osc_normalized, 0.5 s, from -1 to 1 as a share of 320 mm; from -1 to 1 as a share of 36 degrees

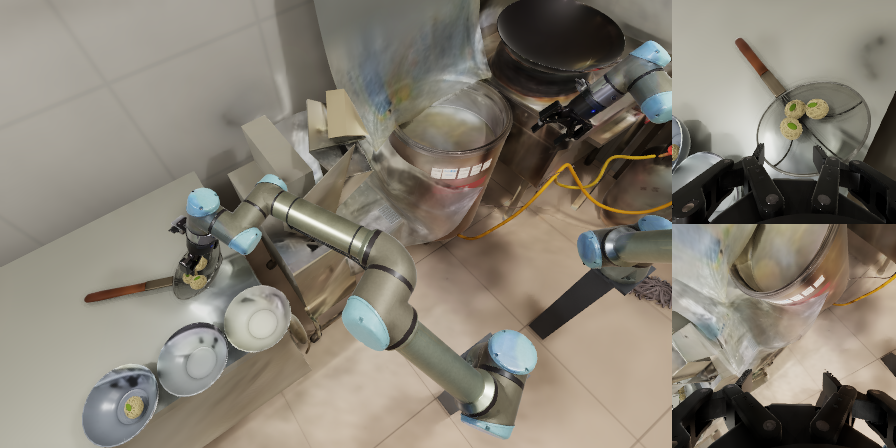R 393 -196 285, 31 39 -86, -60 -63 -50, 88. L 707 892 167, 17 38 -91, 49 -83 -26, 65. Camera 1 745 1122, 50 -24 -83, -55 -83 -9

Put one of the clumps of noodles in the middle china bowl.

[0.000, 0.000, 0.000, 0.000, 0.000, 0.000, -1.00, 0.046, 0.061, -0.162, -0.025, -0.008, 0.057, -0.47]
